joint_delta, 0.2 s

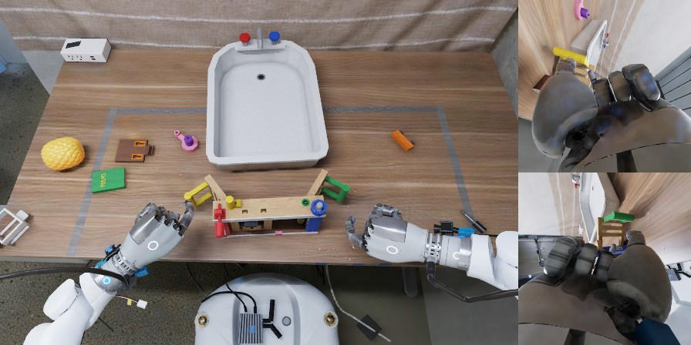R joints -91 -58 23 -124 -119 36 -46, 406 -217 126, 81 14 -57, 2 -98 -21, 33, tips -51 -140 234, -47 -181 234, -20 -142 134, 1 -143 131, 21 -149 123. L joints 90 39 -8 -115 109 -9 40, 441 200 111, 88 -1 -47, 36 -63 69, 32, tips -67 145 219, -65 186 220, -32 149 122, -11 150 120, 9 156 112. Camera 158 9 845, 46 1 -89, -1 -100 -1

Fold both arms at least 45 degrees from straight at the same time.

R469511455523400354471503t500500500m500500500 L494531509508568524526502t500500500i500499500r500500500
